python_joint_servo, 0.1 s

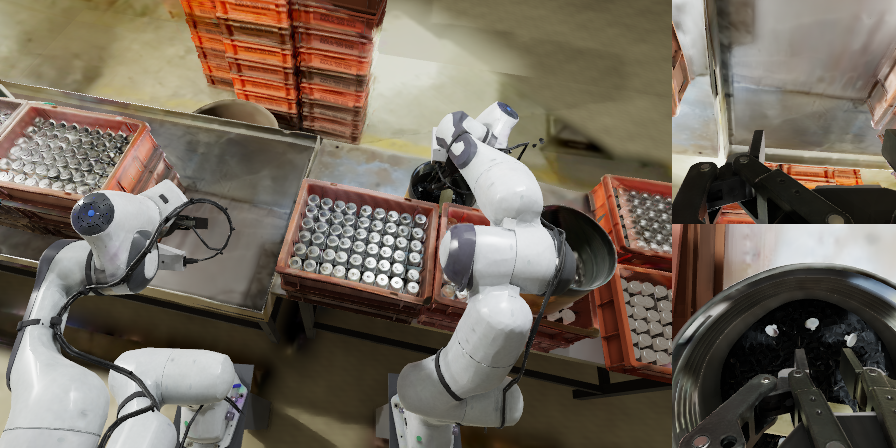R joints -4 22 -5 -99 24 115 75, 636 -324 210, -3 34 -94, 99 -10 -7, 30. L joints 1 -62 8 -161 4 126 4, 347 352 388, 46 -1 -89, 1 100 -1, 88. Camera -84 -37 1192, 49 1 -87, 6 -100 1
right.servo_j([-0.068, 0.391, -0.092, -1.730, 0.412, 2.002, 1.315])
right.gripper.move(0.030)
left.servo_j([0.024, -1.089, 0.137, -2.804, 0.078, 2.191, 0.075])
left.gripper.move(0.088)

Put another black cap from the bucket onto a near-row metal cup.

right.servo_j([-0.063, 0.378, -0.084, -1.783, 0.446, 2.065, 1.322])
